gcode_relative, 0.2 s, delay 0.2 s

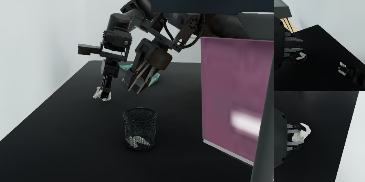R 373 84 47, 25 7 -97, 29 -96 1, 32. L 235 348 172, 54 15 -83, -56 -67 -48, 28. Camera 162 1009 401, 9 -94 -34, -100 -10 0

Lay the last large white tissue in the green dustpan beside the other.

T1 G91 G1 X-13.1 Y-26.7 Z0.3 A0.2 B0.0 C1.4 S30.1
T2 G91 G1 X0.0 Y0.0 Z0.0 A0.0 B0.0 C0.0 S29.0
